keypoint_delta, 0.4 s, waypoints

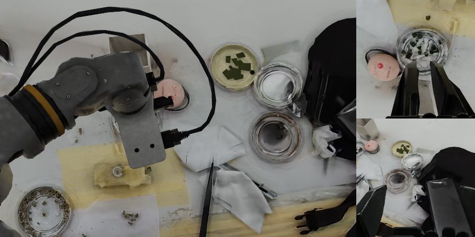R 279 523 107, -43 57 70, 86 3 50, 82. L -62 645 181, 2 100 2, -96 2 -29, 13. Camera 711, 0 96 27, 100 0 0

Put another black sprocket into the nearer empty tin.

R500500500500500500500500500 L483551501500499493491500494
